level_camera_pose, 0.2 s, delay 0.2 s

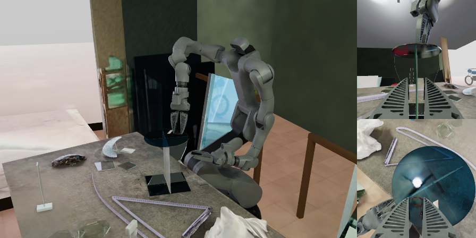R -3 649 1587, -8 96 -25, -95 0 30, 33. L 92 795 1591, -93 -27 -24, -25 1 97, 39. Camera 959, 0 34 94, 100 0 0
R499662647492596475405500530033 L523699648407473476475501597039

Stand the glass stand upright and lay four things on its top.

R499663647492596475405500530031 L523699648407473476474501597040
